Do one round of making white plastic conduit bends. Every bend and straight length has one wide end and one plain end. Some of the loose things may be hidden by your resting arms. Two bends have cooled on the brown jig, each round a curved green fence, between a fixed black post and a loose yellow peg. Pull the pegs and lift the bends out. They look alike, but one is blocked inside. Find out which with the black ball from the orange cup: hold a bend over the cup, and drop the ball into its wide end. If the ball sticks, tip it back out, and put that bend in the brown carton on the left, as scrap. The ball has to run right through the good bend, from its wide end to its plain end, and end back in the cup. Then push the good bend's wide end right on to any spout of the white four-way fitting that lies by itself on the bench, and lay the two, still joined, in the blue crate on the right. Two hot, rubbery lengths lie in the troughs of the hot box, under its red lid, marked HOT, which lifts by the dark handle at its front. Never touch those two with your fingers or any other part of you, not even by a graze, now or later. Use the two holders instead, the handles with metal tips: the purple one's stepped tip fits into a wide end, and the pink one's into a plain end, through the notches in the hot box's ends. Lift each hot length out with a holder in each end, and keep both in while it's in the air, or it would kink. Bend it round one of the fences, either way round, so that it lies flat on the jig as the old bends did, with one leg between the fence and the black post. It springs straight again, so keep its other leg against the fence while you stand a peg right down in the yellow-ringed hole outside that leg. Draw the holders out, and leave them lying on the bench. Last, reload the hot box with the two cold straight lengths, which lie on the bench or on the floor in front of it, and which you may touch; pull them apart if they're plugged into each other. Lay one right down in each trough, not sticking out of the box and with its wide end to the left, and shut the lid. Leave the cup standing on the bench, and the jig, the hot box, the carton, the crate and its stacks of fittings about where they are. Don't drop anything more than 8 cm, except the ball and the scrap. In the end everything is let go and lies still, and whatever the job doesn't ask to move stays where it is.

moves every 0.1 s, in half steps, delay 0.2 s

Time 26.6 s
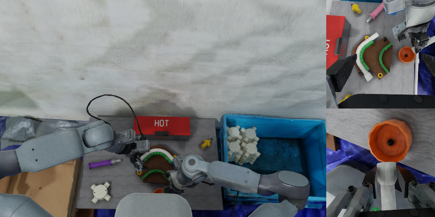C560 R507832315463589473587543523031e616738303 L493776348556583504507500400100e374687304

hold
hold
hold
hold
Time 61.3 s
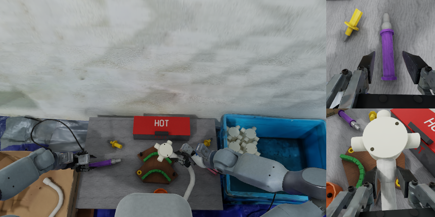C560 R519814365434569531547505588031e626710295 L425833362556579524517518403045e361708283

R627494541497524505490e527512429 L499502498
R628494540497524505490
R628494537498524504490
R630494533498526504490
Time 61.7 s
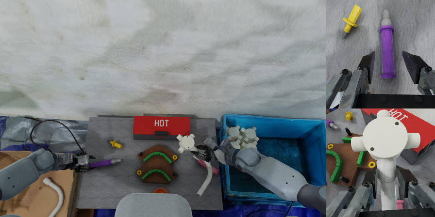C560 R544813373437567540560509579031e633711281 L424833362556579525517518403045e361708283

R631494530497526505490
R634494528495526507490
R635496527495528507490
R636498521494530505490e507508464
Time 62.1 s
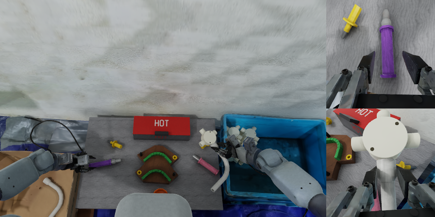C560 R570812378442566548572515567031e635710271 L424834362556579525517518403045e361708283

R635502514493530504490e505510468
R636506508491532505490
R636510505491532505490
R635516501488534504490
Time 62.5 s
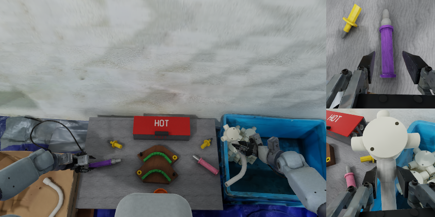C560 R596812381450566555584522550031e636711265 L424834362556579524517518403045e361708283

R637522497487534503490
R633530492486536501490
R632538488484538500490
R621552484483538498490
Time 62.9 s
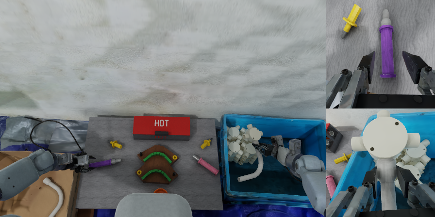C560 R623816381461570560592529526031e636711263 L424834362556579524517518403045e361708283

R617562482482540497490
R604580479481540492490
R594592480480542488490e492532532
R569608480480540485490e490544539
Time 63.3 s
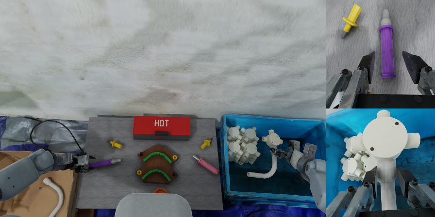C560 R648826378480577560595530494031e636713267 L424834362556579524517518403045e361708283

R554614487483538485490
R534624491483534483490
R528626490485534479490
R515620490489528480490
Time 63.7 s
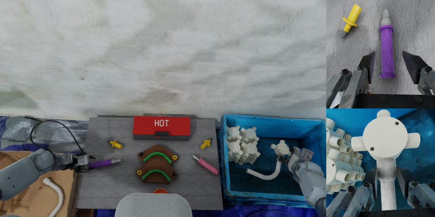C560 R662848375505586552591517462031e633722276 L424834362556579524517518403045e361708283

R511614491492522484490
R511594494495512491490e457584533
R509578498499504496490e458580521
R515554496
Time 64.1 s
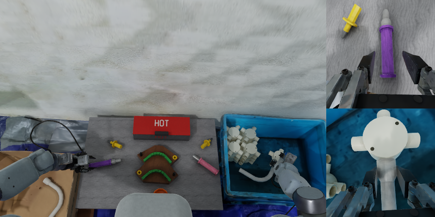C560 R664872374524587543584504446031e625736288 L424834362556579524517518403045e361708283

R510536497
R508516501500502497514
R506504501499502498512
R503498503500500500510
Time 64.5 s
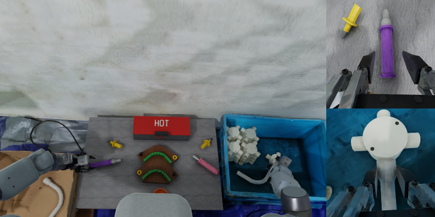C560 R665883374526587542583502444031e619747291 L424834362556579524517518403045e361708283

hold
hold
hold
hold
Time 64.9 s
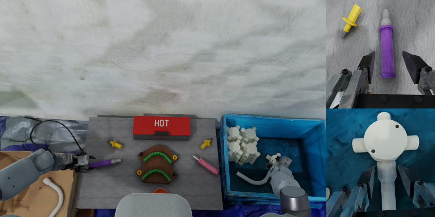C560 R666883374526587542583502444041e620746290 L424834362556579524517518403045e361709284

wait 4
R491472486 L516522507
R483444473 L535546515500498500500
R491410476507492502540 L541556513498498501500
R496396485511482504540 L537554511498496501500
R505382491514478501540 L527540511
R503376495516476500529 L519532508
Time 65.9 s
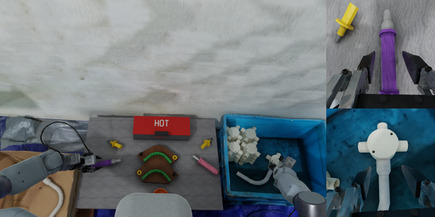C560 R666869370524586545585503448062e628734282 L431842365555579526519518403045e365711292

R477378506514476501518 L506516508500500500460
R458382511514478501508 L501504504500500500460
R422396525515480503500e511456431 L497498503500500500467
R403410527514482501500 L500498500500500500475
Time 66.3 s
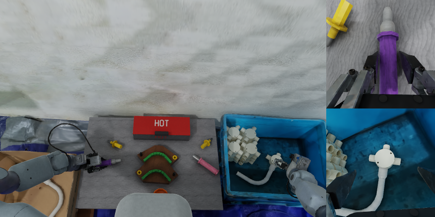C560 R666844369517581557593506463099e635718267 L434847366555579526520517404030e368714298

R382430529511484501500 L500498500500500500475
R378442527510488500500 L500498500500500500475
R370452531509490498500
R368460528507490499500
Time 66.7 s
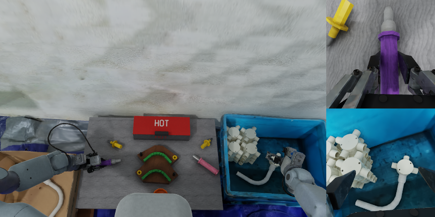C560 R647827375511575565596508475100e637712257 L434847366555579526520517404026e368714298

R364466526507490499500
R364472526507492499500
R361478523506492501500
R363480519506492501500
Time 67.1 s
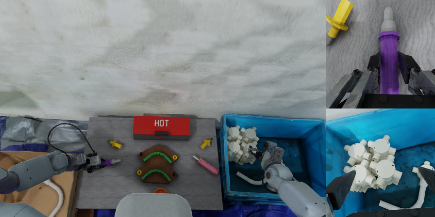C560 R623820380509572569598507480100e637712258 L434847366555580525520517404026e367714298

R363482516507492499500
R361484513507492499500
R360490508506492501500e487556547
R362494504504494499500e481566549
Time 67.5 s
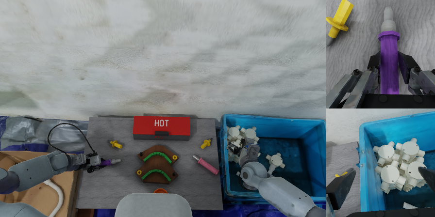C560 R597816384507568573599506485100e635718266 L434847366555579526520517404026e367714298

R364496500503494500500
R361494500504492502500
R365494499506494501500
R364498495504494499500
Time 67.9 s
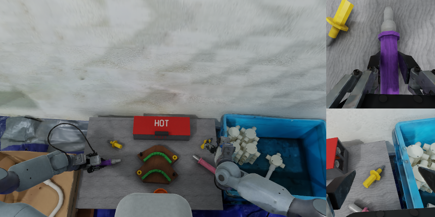C560 R570814386506566575599504489100e631730278 L434847366555579526520517404026e367714298

R365502489504492499500
R367502489504492499500e435582553
R369504485504494499500e425586548
R371504484503496500500
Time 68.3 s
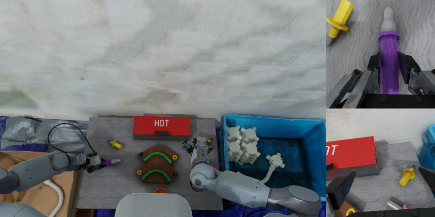C560 R543812386504562579600503493100e620743292 L434847366555579526520517404026e367714298

R374506484504494499500
R374506484504492499500
R402510484502494499500e423560516
R429506488e440552500
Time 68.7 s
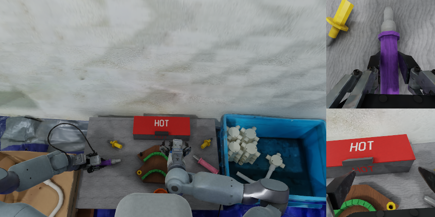C560 R517811384501558581600502497100e604757302 L434847366555579526520517404026e367714298

R470508491
R490504498
R504502499
R502502499
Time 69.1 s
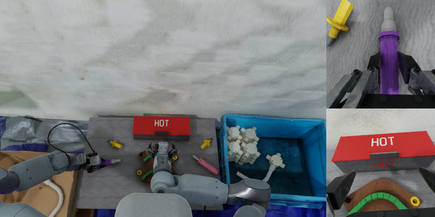C560 R504812382499558582600502499100e593766304 L434847366555579526520517404026e367714298

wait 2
R500520526
R500538554
R503544567
R504544569e477516501
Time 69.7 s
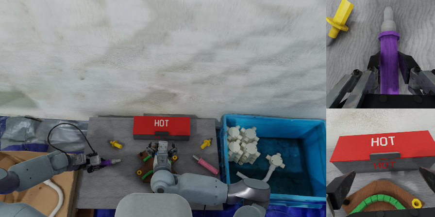C560 R504815385499558581600502500100e592766305 L434847366555579526520517404026e367714298

R505536553e481516495
R508530538
R502516519502500499460
R501504507502500499460
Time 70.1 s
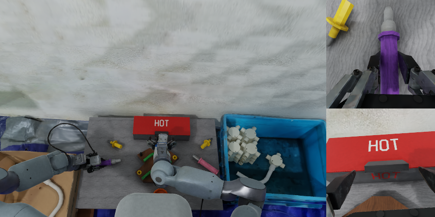C560 R504823397499558581600502499100e589768305 L434847366555579526520517404026e367714298

R497502500500500500466
R500502500500500500484
R502502499500500500486
R502502499500500500486
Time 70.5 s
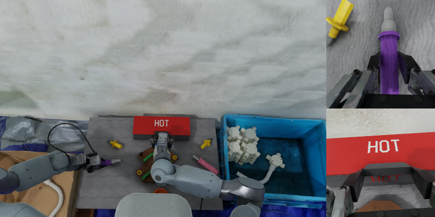C560 R504823398500557582600502499070e588768306 L434847366555579526520517404026e367714298

R502502499500500500486
R502474509
R501448520
R501426536
R501416548
R502418563e491488518
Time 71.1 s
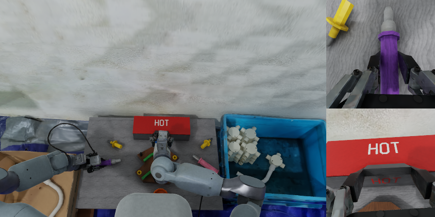C560 R504820399500559581600501500070e588766307 L434847366555579526520517404026e367714298

R503422573e485492520
R504440577
R502452578
R503468580
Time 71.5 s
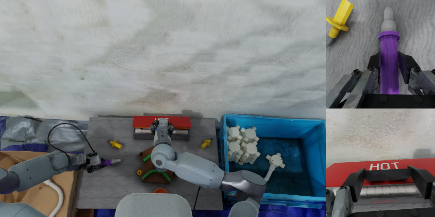C560 R504807410499558581600501500070e587763311 L434847366555579526520517404026e367714298

R503480580
R503494580
R503506580e464496522
R503516570e463500518
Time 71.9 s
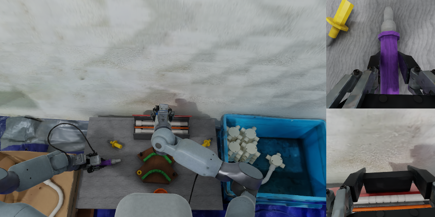C560 R504800426499557582600502500070e582760317 L434847366555579526520517404026e367714298

R504524559
R502520532497500500531
R504514507497500500531
R499506498499500498524
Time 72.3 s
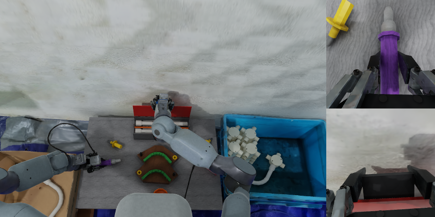C560 R505802439499557582600502499073e577758321 L434847366555579526520517404026e367714298

R496502498500500500508
R496500498
R496500498
hold
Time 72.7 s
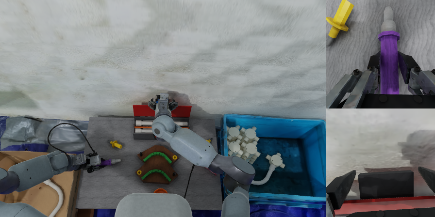C560 R505804440500557582600501499099e576758321 L434847366555579526520517404026e367714298

hold
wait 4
R499480473
R500460446
R503448418498496501460
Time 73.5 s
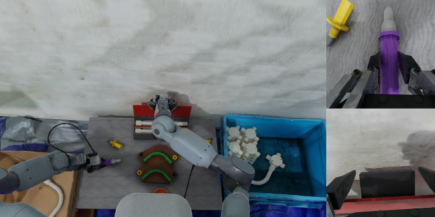C560 R505803439500557582600501499099e577759321 L434847366555579526520517404026e367714298

R509446400499494498460
R536488401496482495460
R556530408494470492478
R586556412490470488489
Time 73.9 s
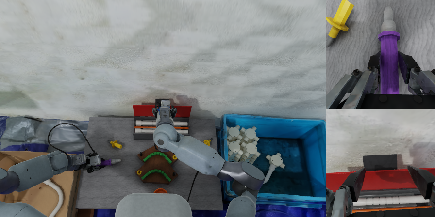C560 R507794422498558582600500502065e587758315 L434847366555579526520517404026e367714298

R577556411490468488500
R579554413491468486500
R580556412491470486500
R580556412490470488500
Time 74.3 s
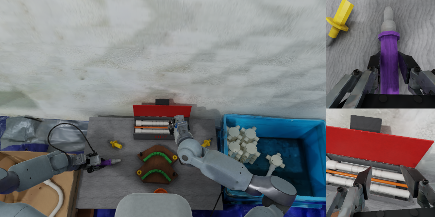C560 R522804405484563576597494525049e610751300 L434847366555579526520517404026e367714298

R583558412490470488500e572420423
R586558412490470488500e559422426
R584556413490470488500
R585556415490472488500
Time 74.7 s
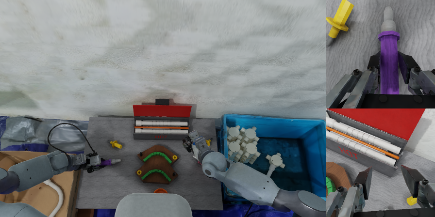C560 R537815387473569567587488547049e626737283 L434847366555579526520517404026e367714298

R587558414490472488500
R590558417490472488500
R589558420490474488500
R572548436491480489500
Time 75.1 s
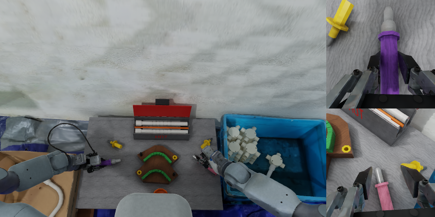C560 R552825370464575556573485567049e634725270 L434847366555579526520517404026e367714298

R556536452494486492500
R529518476497494497500
R518510490
R506502498
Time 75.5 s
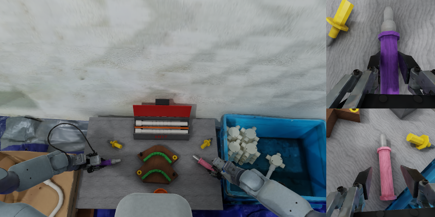C560 R564833358461579547561484577049e636719264 L434847366555579526520517404026e367714298

R504502499
R504502499
R504502499
R506500501
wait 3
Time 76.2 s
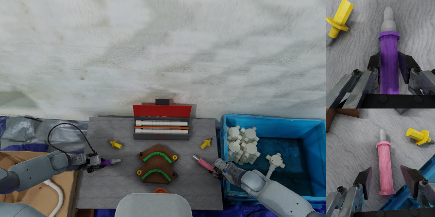C560 R565834358462580547561484577049e636719263 L434847366555579526520517404026e367714298

hold
R487522513
R477544526500498500500
R470552527499496498500
R477550526
R482540522
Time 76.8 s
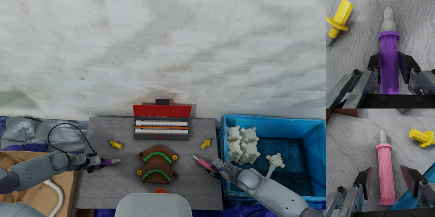C560 R562839361461580546561484578049e634723267 L434847366555579526520517404026e367714298

R487532516
R495518507500498500460
R498508501500498500460
R500504500500500500464
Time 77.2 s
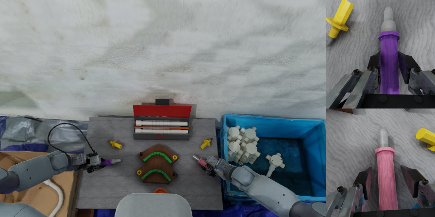C560 R559845365461580546560484578043e632729273 L434847366555579526520517404026e367714298

R497502500500500500475
R499502498500500500475
R499502498500500500475
hold
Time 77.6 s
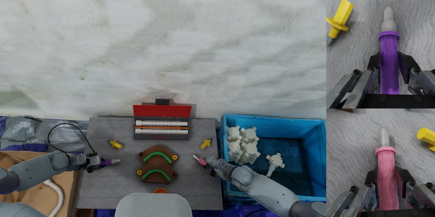C560 R559846365461580546560484578026e632730274 L434847366555579526520517404026e367714298

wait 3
R495472507 L502468506
R493442513501498502490 L503438513
R484420557506492513490 L518422557504508499490
R478420593509486521490 L530424591507514499490
R492406602516480523490 L535438622508516501490
R504390587519478523490 L531454627508516501490e546512569
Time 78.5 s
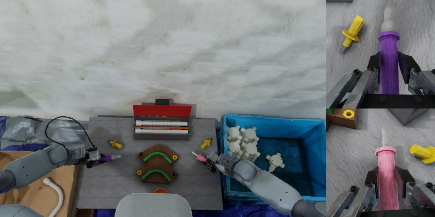C560 R556836370454577544557488581026e632727274 L436836371556580523516517403026e367711298

R523418592520464509490 L528484629508516501490e559534579
R528450604520450499490 L525510626508514501490
R532514606510452481490e440552610 L517526600505510503490
R539564602505460465490e419554625 L506526577504506502490
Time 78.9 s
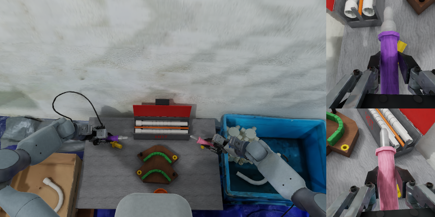C560 R555820386434566537536484592026e629729282 L445829395559578520503522402026e377713312

R522566575503472472490 L497516541
R520548556501480479490 L493508516
R519528526498490488490 L495502504
R509504514
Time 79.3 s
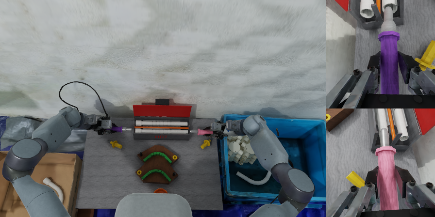C560 R559831402439577521504477597026e616738303 L447833408559578519499524403026e388719322

R507498502
R501496502
R501496502
R501496502
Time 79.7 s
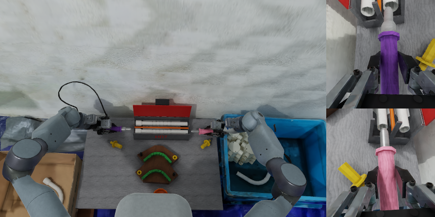C560 R561833404441579519501478597026e612739308 L447833408559578519499524403026e388719322

R501496502
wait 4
R494512502500502500490 L509514498500500503490
R488524502 L516528497
R483528498 L519528495
R480524498 L512524496
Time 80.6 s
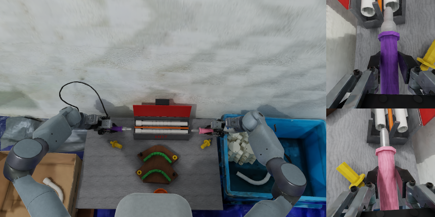C560 R561834405441579520502477597026e612739308 L448834408559578519499524403026e389720322

R479514499 L513514500
R475508497 L517508499
R467502498 L529502497
R462500498 L539498497
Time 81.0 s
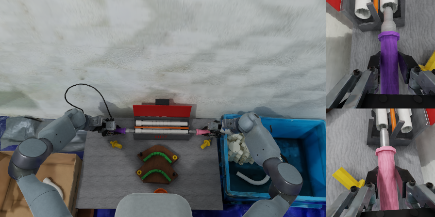C560 R557837405441579520502477597026e610740309 L452838408559579519499524403026e391722324

R462502498 L543496499
R466502499 L540496501
R473502499 L530496502
R477502498 L521496501
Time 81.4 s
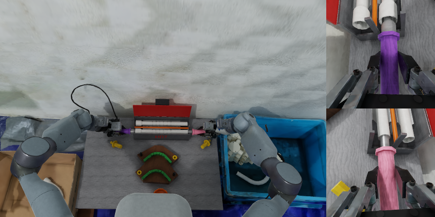C560 R551837405441579520502477597026e610741309 L459838407558579519499524403026e392722325

R479502499 L517496502
R473502499 L521498501
R480502498 L517496502
R490502498 L508496501e496506495
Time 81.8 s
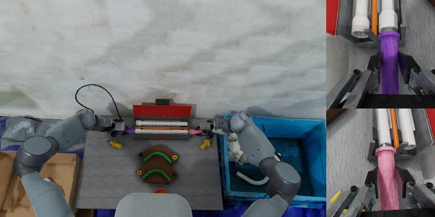C560 R548837405441579520502477597026e609741310 L463838407558579519498524403026e394722326

R497504500 Le493506495
R497504500
R497502500
hold
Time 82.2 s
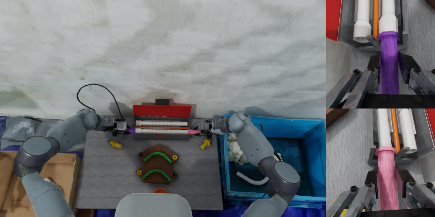C560 R546837405441579519502477597026e609741310 L465837408558579519499524403026e394722326

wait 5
R498484501 L500484500
R498466501 L500466500
R498444501 L501444504
R500432503 L504434505
R499426486503508500490 L503430487501492502490
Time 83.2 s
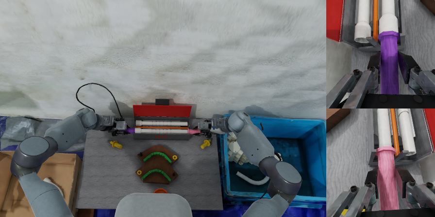C560 R546834404442579519502478598026e611739309 L464834407558579518498524403026e391720325

R498426466503516500490 L500430469501486502490
R492454427500526500490 L504456429502476499490e425478430
R482480401500536500490 L504486404500464500490e421498415
R471500379498540501490e557496389 L515502379496462498490
